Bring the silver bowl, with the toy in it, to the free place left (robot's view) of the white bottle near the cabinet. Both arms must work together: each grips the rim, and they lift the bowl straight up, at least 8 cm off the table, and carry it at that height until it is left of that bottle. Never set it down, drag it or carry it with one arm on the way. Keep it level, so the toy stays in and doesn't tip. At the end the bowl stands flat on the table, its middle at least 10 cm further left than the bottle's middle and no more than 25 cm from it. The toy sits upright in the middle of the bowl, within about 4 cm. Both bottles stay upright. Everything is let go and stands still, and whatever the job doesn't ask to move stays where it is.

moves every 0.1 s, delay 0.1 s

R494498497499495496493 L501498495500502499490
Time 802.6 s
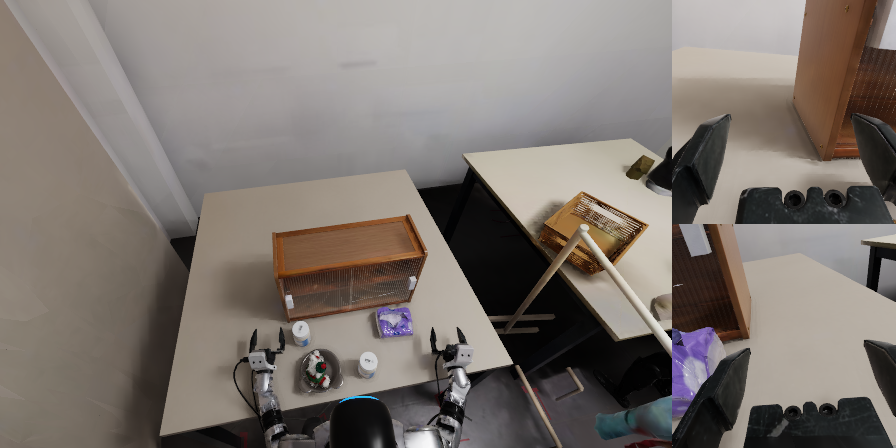C547 R591746360501500600600499499081e568737277 L441742358496483598599489502082e461743273

R488496494498490492493 L502497490501505498490
R477492488496481486489 L503493481502509497484
R469488486495475482492 L504489475503512496489
R461486482493469478488 L506485469501516496484
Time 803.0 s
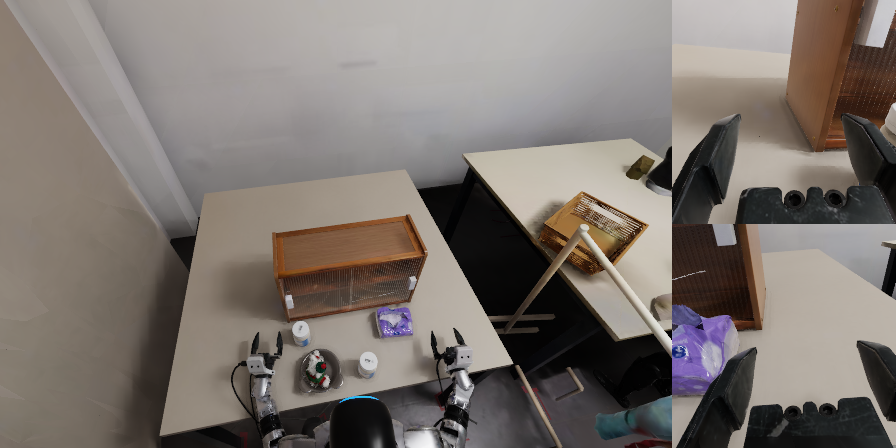C547 R587744356488504599599489513070e570735274 L442742353502483599599487496066e459743269

R457486480491466476492 L509482467499519497489
R454487477490464475489 L511482469495520500484
R453488477490463476492 L513483472491519501489
R452489476490463477489 L513486477487517503485
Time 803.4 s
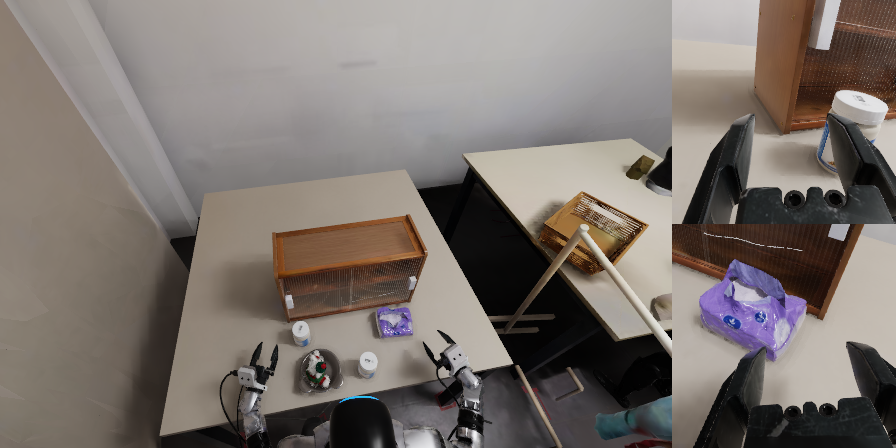C547 R573739349452522585577465553055e578729269 L445738342523488597596485476047e454740259

R452489474490463477492 L513488481485515504490
R450491473489463478489 L513491486484512506484
R448491473489463479492 L512493489482511506489
R445492472489463480492 L512496492481509506488
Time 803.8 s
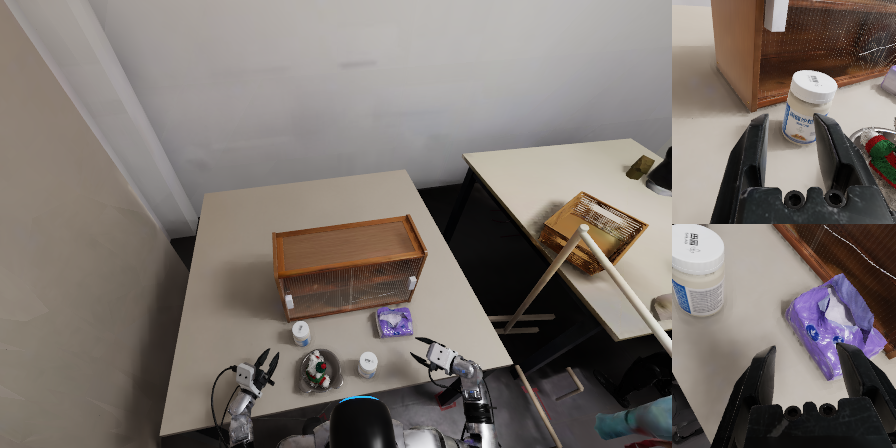C547 R558736341431545557539456581043e584721271 L450735337539505592591485462030e446733253

R442493470489462482495 L512497494480508506493
R437496469489462483500 L514500496480507506500
R434501468489462484500 L515501498480506506500
R433509468490464485500 L519506502479506506500
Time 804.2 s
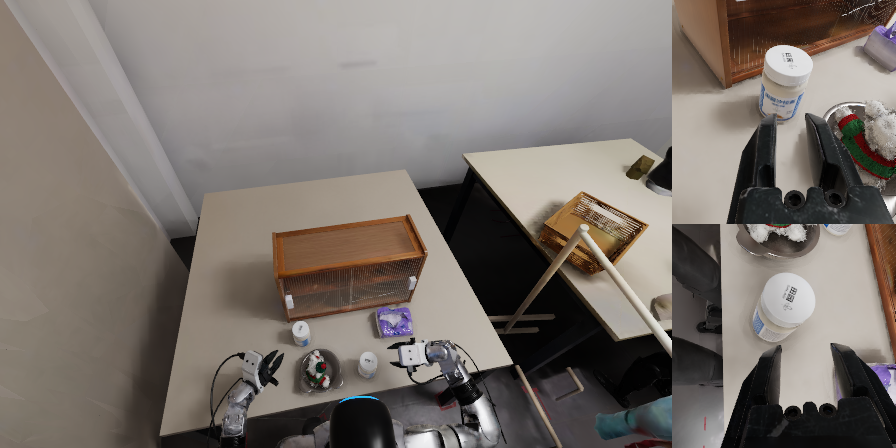C547 R534731330427567513479461590035e585713285 L456734335549531581587482454019e437724257

R434514470491466486500e469492559 L524511504478506506500
R440521476494471488500e464494552 L525516505482504504500
R447525480496475489500 L523520505485502503500
R458528488497483493500 L518519505490500501500
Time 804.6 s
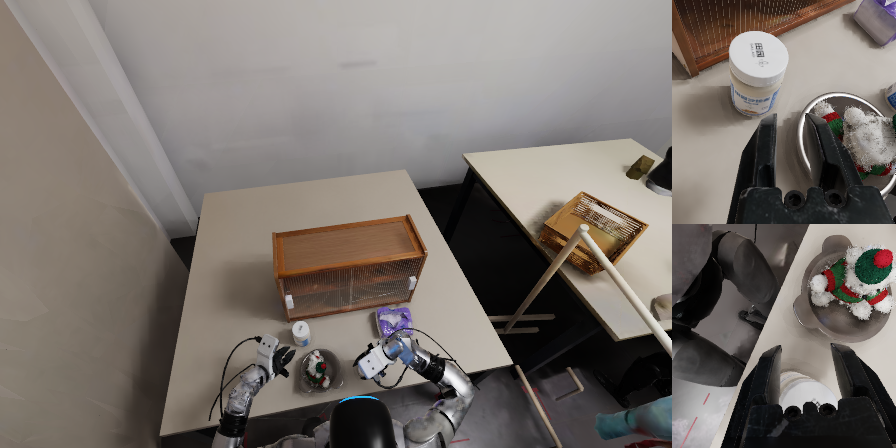C547 R510733318440577479438471573035e574710304 L465736338553550569584478451019e434720267

R467526495499488494500 L514516505493500501500
R479520500501494496500e480499513 L508512504496499500500
R485514502502496498500e487495510 L504507504
R493507504 L499503503
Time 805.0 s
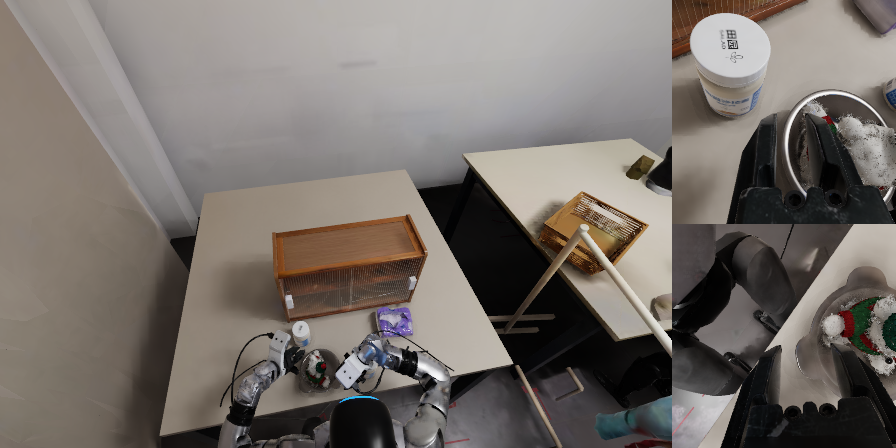C547 R499742314450581469425477562035e563712312 L471741339554555564584475451019e435722273

R495502502 L496500503
R496497503 L495498503
R496496503 L495498503
R496496503 L496497503
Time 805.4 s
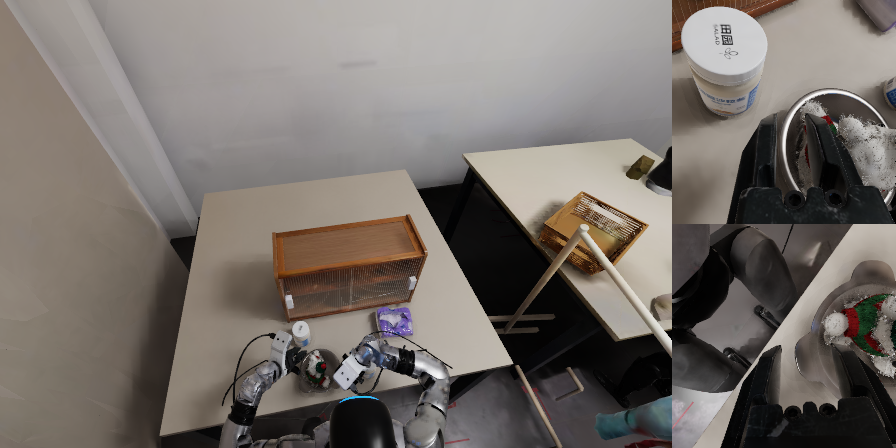C547 R499744315451582469424478561035e562711312 L472742339554556563584474452019e435722273

R496496503 L496497503
R498496503 L496497503
R498497502 L497498502
R499498501 L498499501
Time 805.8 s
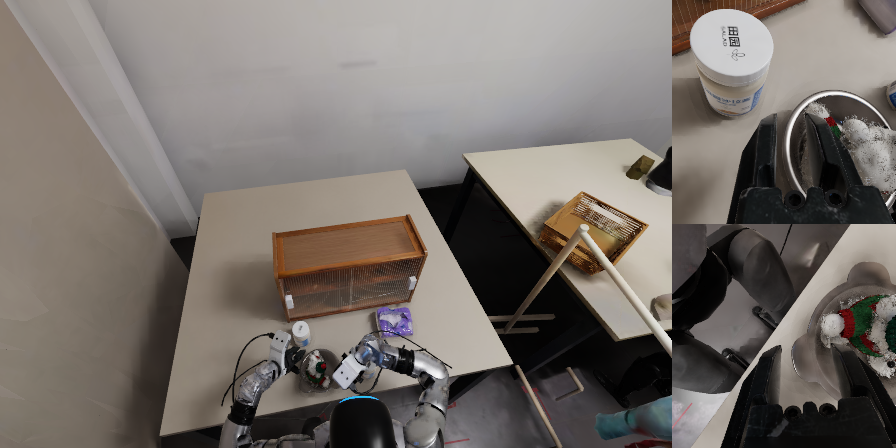C547 R498744315450581469424477561035e562711313 L471742340553556564584475453019e435722273

hold
hold
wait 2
R500507500 L501507499
R500515500500498500500 L502515497
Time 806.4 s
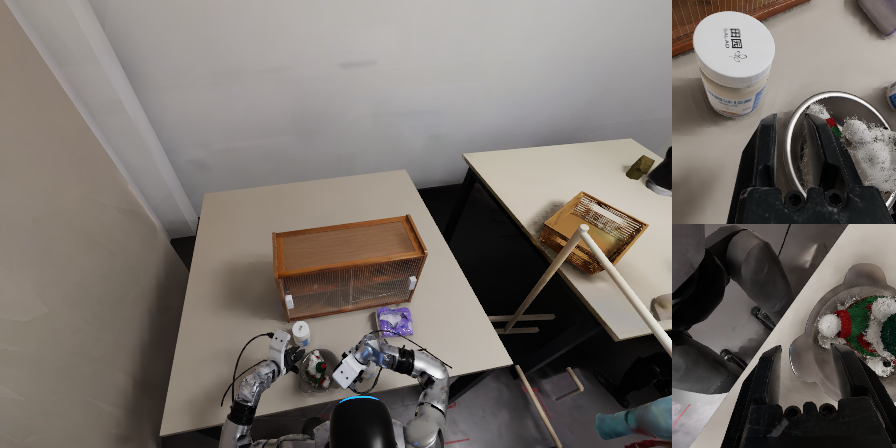C547 R498744315450581470425476562035e562712312 L471742340553555564584474453019e435723273

R500523500 L503522496
R500527501 L505525495
R499527502 L506524496
R498526502 L506523497
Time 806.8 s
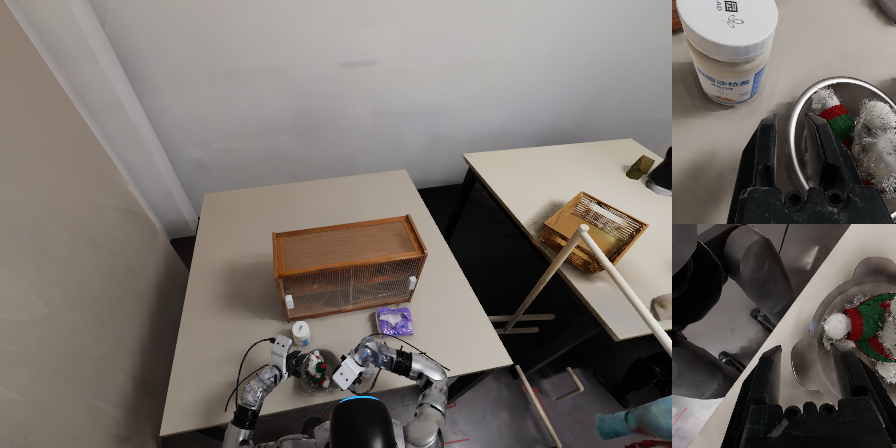C547 R497750315449580468424476561035e561714312 L471749339553556564585474453019e437725270

R498522502 L506519498
R499518501 L505515497
R500511500 L504509498
R501506499 L503504498
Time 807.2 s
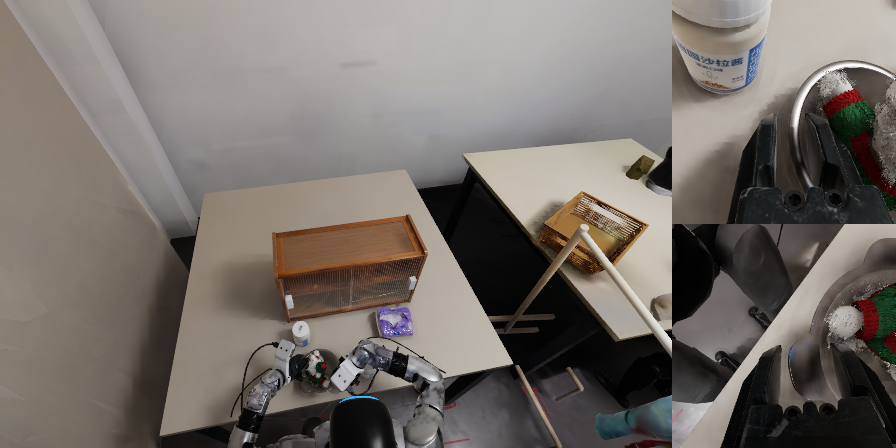C547 R496756316449580469424476561035e559717311 L473755338552555565585475453019e438728269

R501503498500498499465 L503502499500500500481
R501503498500498499465 L503501499500500500481
R501503498499499499478 L502501499500500500490
R501502498499499499478 L503501499500500499490
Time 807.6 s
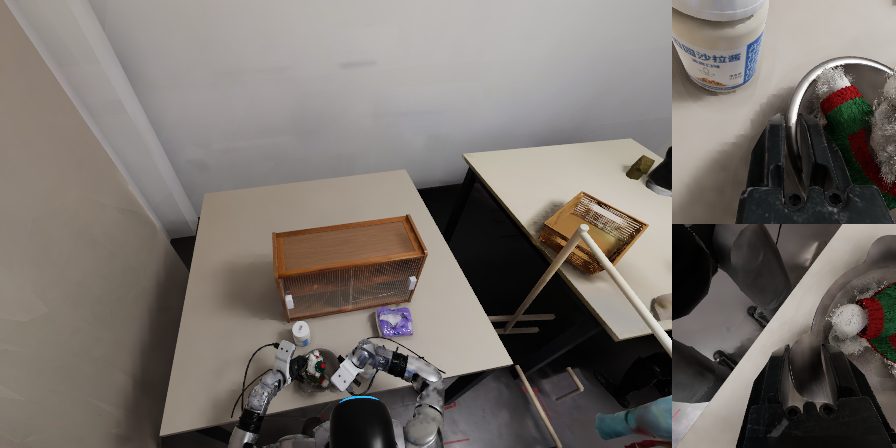C547 R496757317449580469424475560023e559717311 L473756338552555565585475453010e438728268

R501502498499500499478 L503501499500501499490
R501502498 L502501499
R501502498 L502501498
R501502498 L501501499
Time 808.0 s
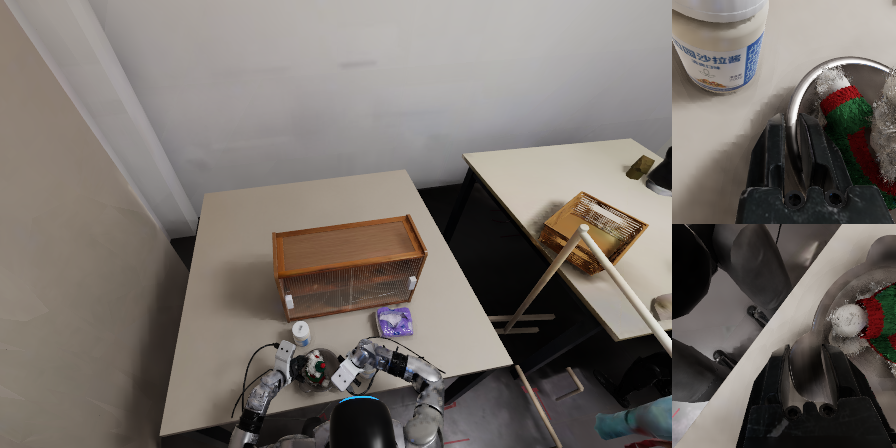C547 R496757317449580469424475560023e559717311 L473756338552555565585475453010e439728268

R501502498
R501502498
R501502498
R501502498
R501502498
R501502498
R501502498
R501502498
R501502498
R501502498
R500496498 L500496499
R500491498 L500490499
R500475497 L500475499
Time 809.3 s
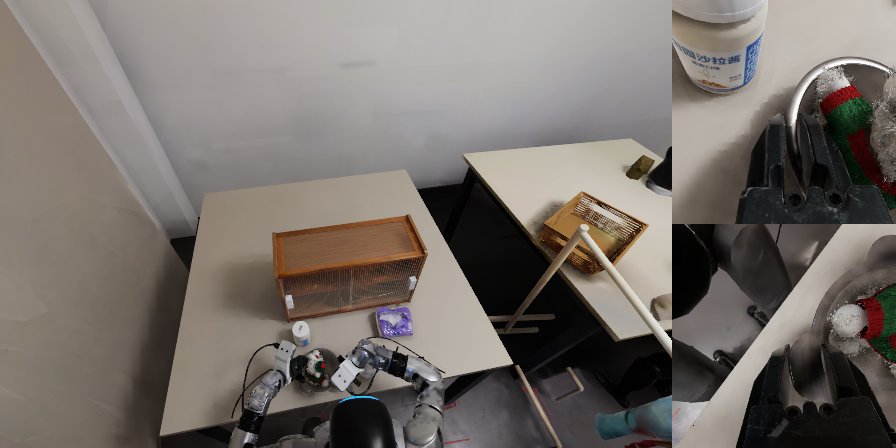C547 R496757316450581469424476560023e559717311 L473756338552555565585475453010e438728269

R500461500 L500459501
R500449501 L500446503
R500445500 L500443501
R499450499 L500449500
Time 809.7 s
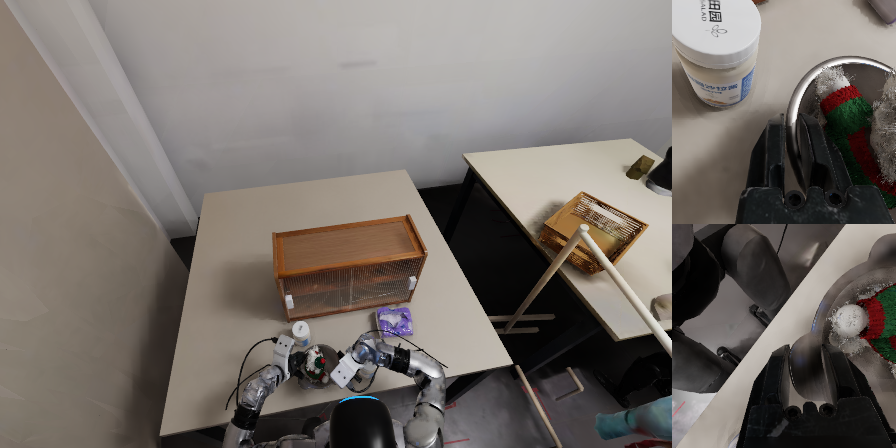C547 R496744317451582469423476559023e560711313 L473743338552556564585475453010e436724272

R499457499e501470507 L500456499
R500470499e502474505 L500469500
R500480499 L500477500
R499491498 L499488500
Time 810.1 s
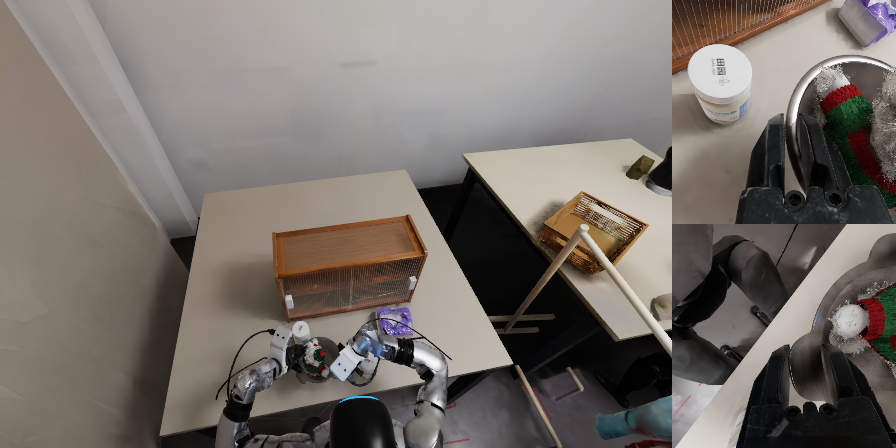C547 R496731317452582469423477559023e560702316 L473731338552556564584475452010e434718277

R499494500 L499491502e496491498
R499495501 L499492503e497494498
R500496502 L499492504503499499490
R500496502 L500493504503499499490
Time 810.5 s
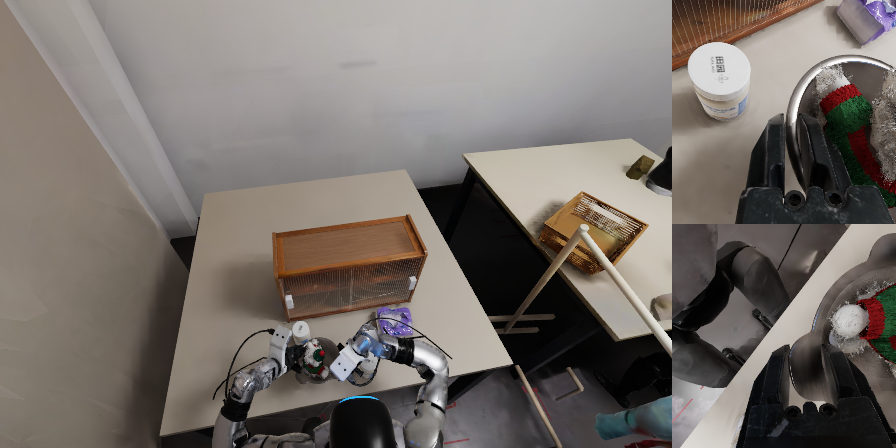C547 R496730316451581468423477559023e560701316 L473730337552558563584475453010e433716277

R499496502 L500493504503499499490
R499496502 L499493504
R499497501 L499494503
L499496502
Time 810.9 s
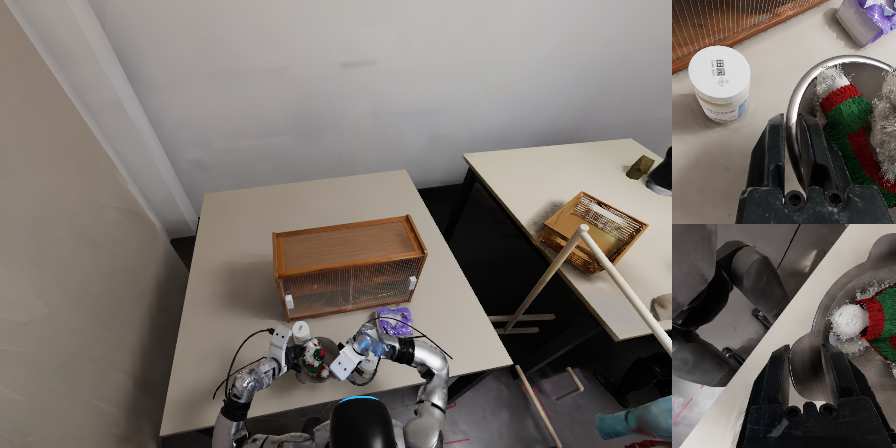C547 R496730316451581468423477559023e560701316 L473729337553557563584475453010e433716277

L499497502
L499498502
hold
hold
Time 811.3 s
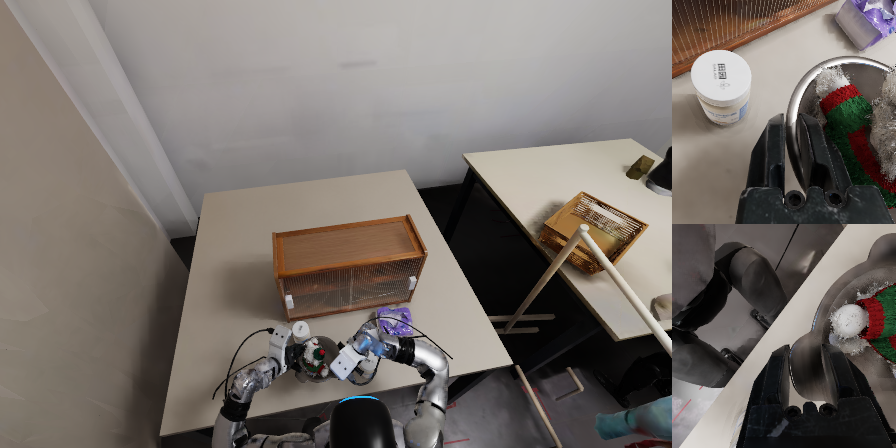C547 R496729316450581469423476560023e559701316 L473728338552556564584475453010e433716277

R495501504500497500490 L493499503500497500490
R490501508500495500490 L486499505500495500490
R480501515500492499490 L473500508500492500490
R473502518501490499490 L464500509500490499490
R461503517501491499490e452488509 L453500507500491500490
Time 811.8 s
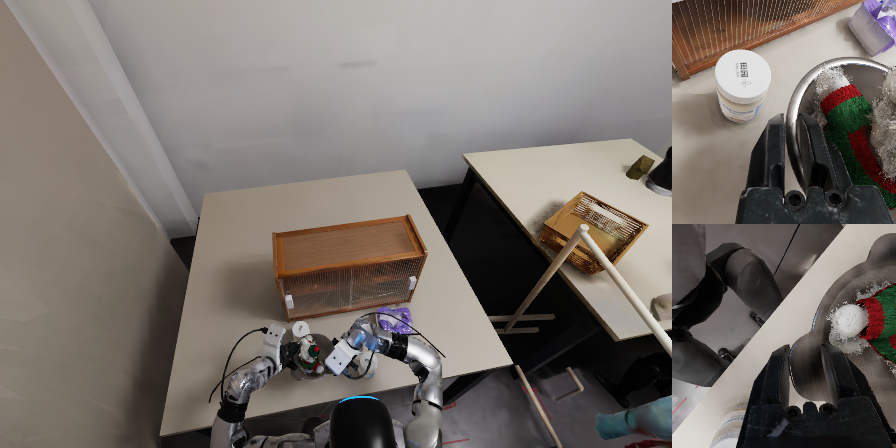C547 R491729320452581465420477556023e553700318 L467728339548556568587475458010e432715275

R454503514501492500490e444486504 L445500505500492500490
R444503501501498500490 L440500498500498500490
R439504489500503500490 L438501491499504500490
R444502479500509500490 L447499485500509501490
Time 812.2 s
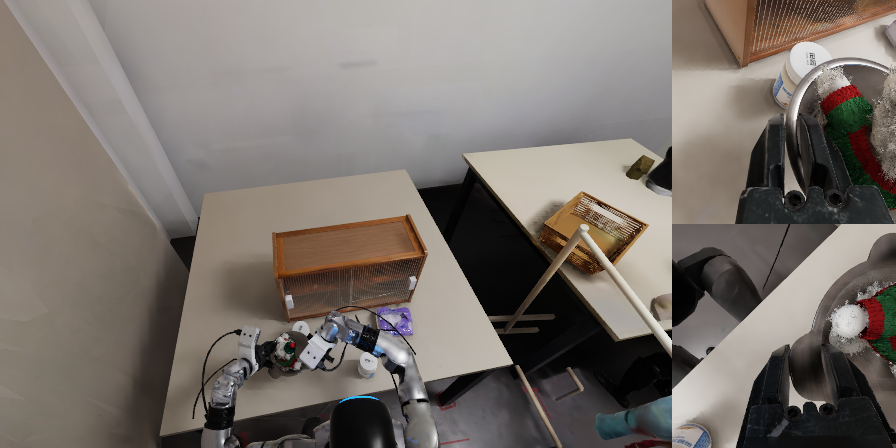C547 R473729321455581462416477550023e535696318 L448728340543556571590474465010e431711269

R452501475500512500490 L457499483500512501490
R462505472500513499490 L470503482500513500490
R468507473500513499490 L475507482500513500490
R479520480500509499490 L485521485499509499490
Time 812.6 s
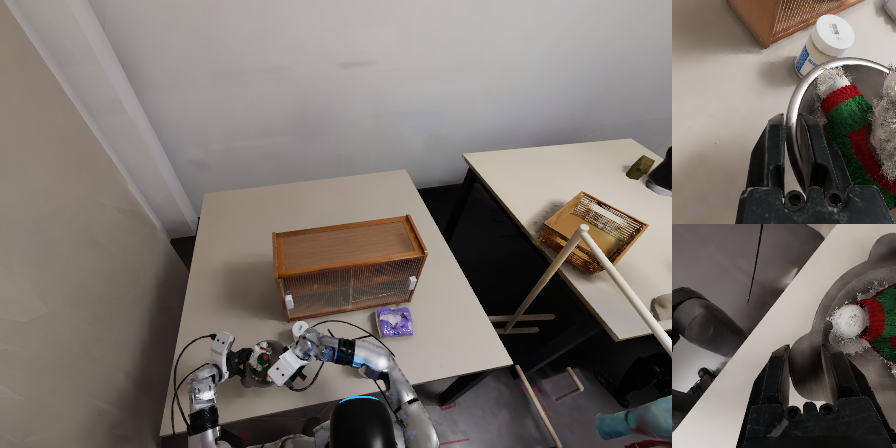C547 R456730312450581470424476560023e522696314 L434729334552555566585476453010e429705267

R488531487500506500490 L491531489498506500490
R496541495 L497541494498503500490
R499545498 L499545496
R500543500 L499544497
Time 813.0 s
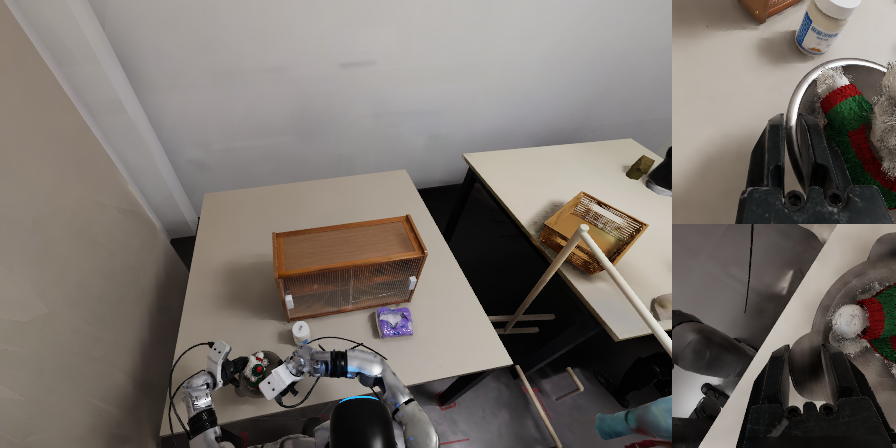C547 R452740307447580472429476566023e519701312 L431739331557554562581476446010e430710267

R501540501 L499541498
R501533501 L499533498
R501528501 L499529496496499500490
R501521501 L499521496496499500490
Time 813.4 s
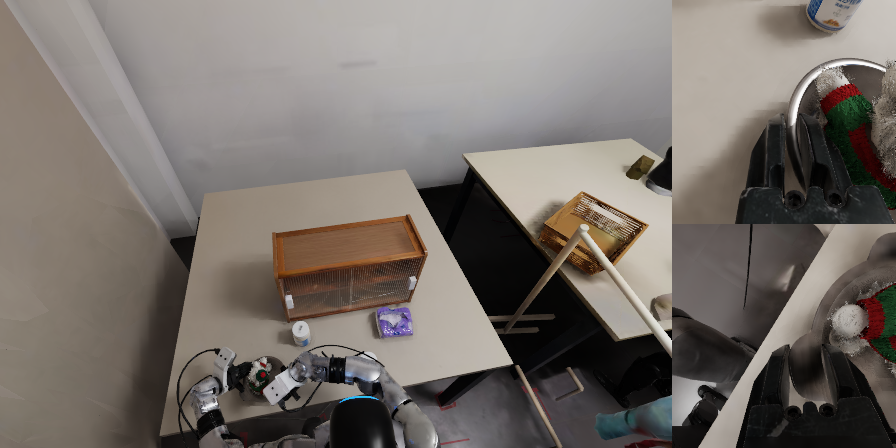C547 R452752308447580473429476567023e519708310 L431751331557554562581477446010e432717269

R502516501 L500516496497499500490
R502510500 L500510497
R502506500 L500507497
R502504500 L500505496497500499490
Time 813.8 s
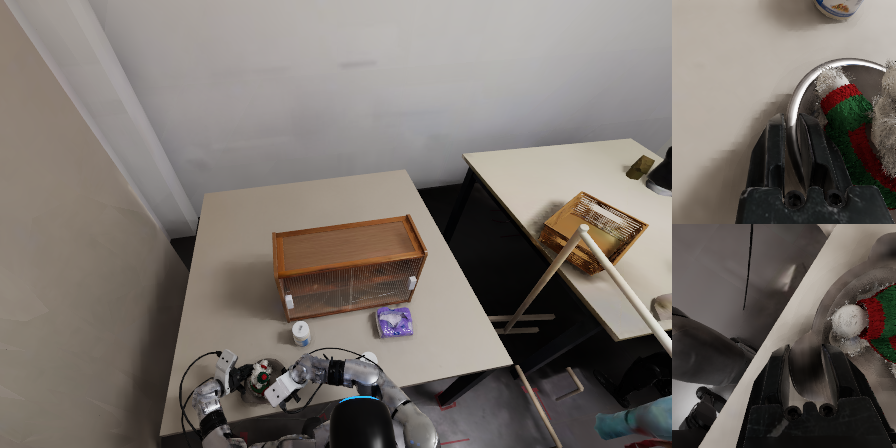C547 R452756308447580473429476566023e518710308 L431755331557554562581477446010e433719270

R502504500 L500505496496500499490
R502504500 L500504496496499499490
R502503500 L500505496496499499490
R501503500 L500504496497499499490
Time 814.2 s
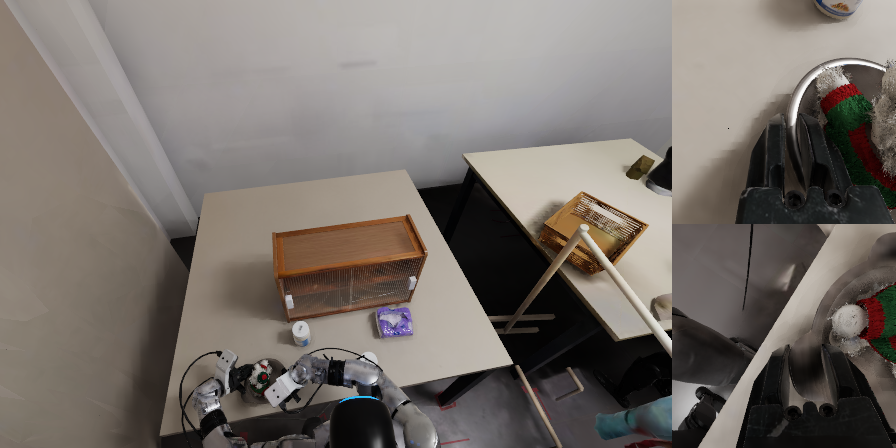C547 R452756308447580473429476566023e518710308 L431755331557554562581477446010e433719271

R501502500 L500503497
R501502500 L500503497
L501503498
L501503498
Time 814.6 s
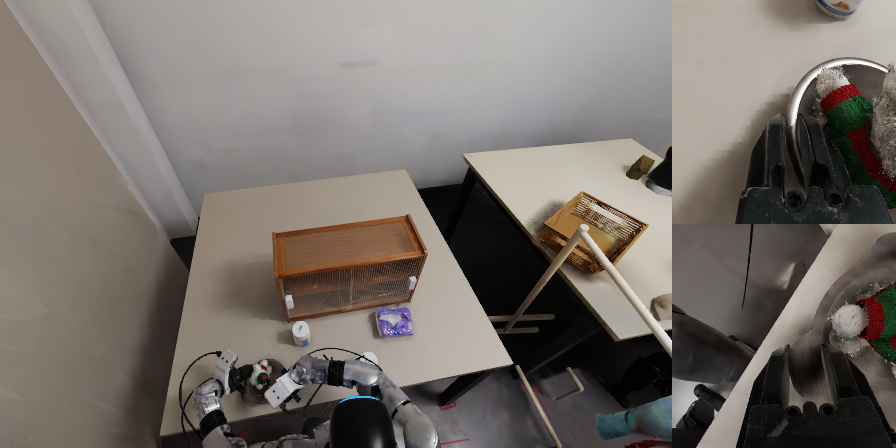C547 R452757308448581473428475565023e518710308 L431755331557555562581476447010e433719271

L501503498
L501503498
L501502498
L501502499
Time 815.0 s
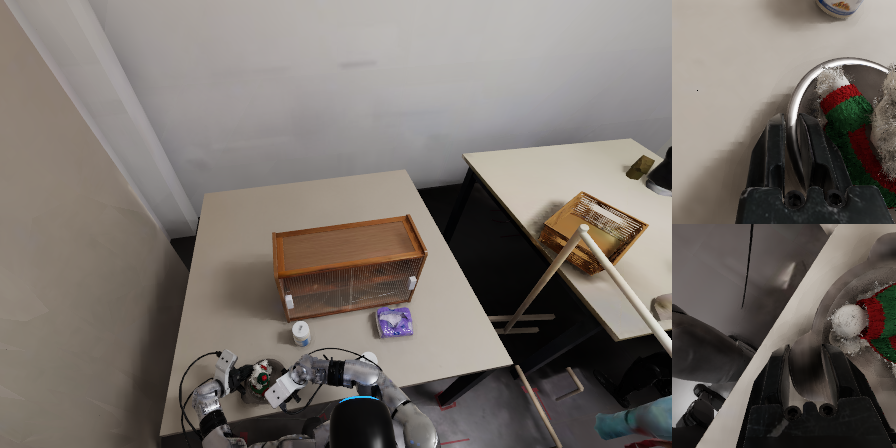C547 R452757308448581473428475565023e518710308 L431755331557555562581476447010e433719270

L501502499
hold
R500500500499500500516 L501501499500501500514
R500500500499500500516 L501501499499500500512
R500500500500500500513 L500499500500500500509
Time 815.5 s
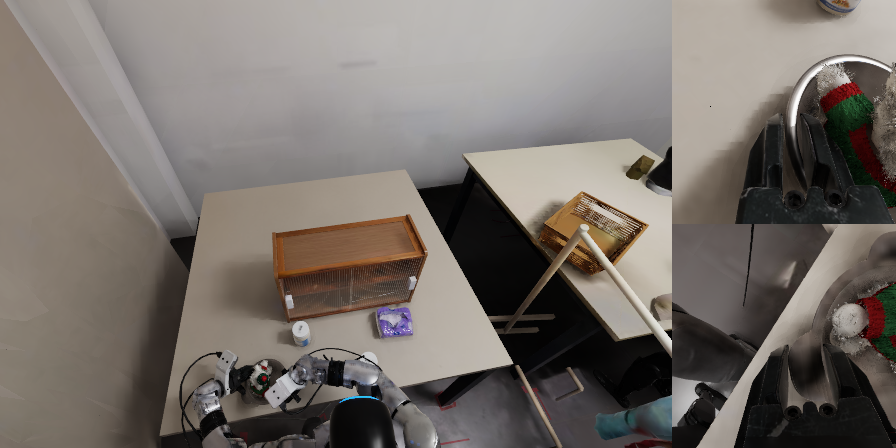C547 R453757308448581473428476565024e518710308 L431756330557555561581475447012e433719270

R498497499 L498493505503500501500
R498497498 L498493505503500501500
R498498499 L498495504
R499498500 L499497502
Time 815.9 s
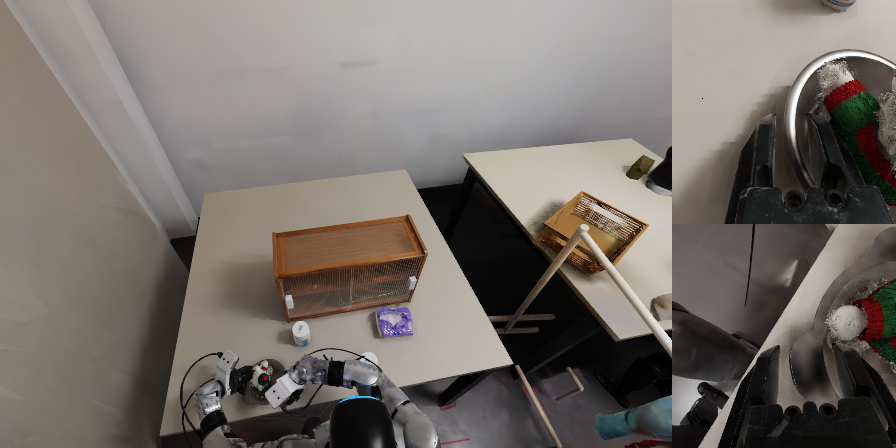C547 R453758307449582473428477566037e518710308 L431757330557556560581474447021e433719270

R500493500 L498493502
R501488498 L497488502
R503479496 L496479503
R505473495 L496473504
